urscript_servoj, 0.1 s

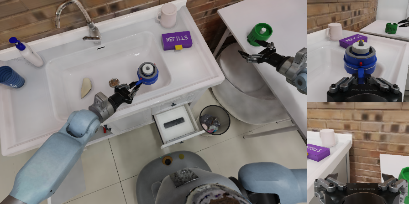R joints -30 -30 -18 104 105 0 -20, 516 -506 650, 90 22 -39, 23 -97 0, 103. L joints 95 39 -63 -115 -107 2 15, 511 25 639, 45 -78 -43, -86 -50 0, 14. Camera 201 73 1339, 28 -10 -95, -34 -94 0
servoj([-0.5197, -0.5275, -0.3089, 1.8130, 1.8298, 0.0007, -0.3553]) # right
rq_move(2) # right
servoj([1.6630, 0.6805, -1.1003, -2.0048, -1.8607, 0.0424, 0.2542]) # left
rq_move(221) # left

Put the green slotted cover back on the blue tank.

servoj([-0.5088, -0.5141, -0.3804, 1.7338, 1.8220, 0.0601, -0.4139]) # right
rq_move(0) # right
rq_move(255) # left
